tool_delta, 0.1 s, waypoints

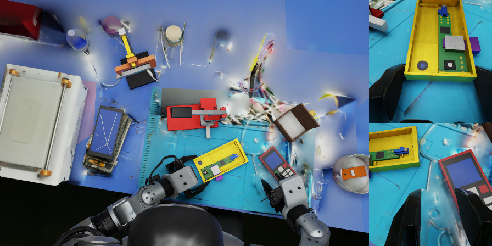R 223 818 -31, -32 69 65, 93 11 34, 33. L 46 862 -7, 78 50 37, 44 -1 -90, 68. Camera 873, 1 99 14, 100 -1 0

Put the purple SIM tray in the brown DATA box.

R501475505500501501501 L499500501501499500484
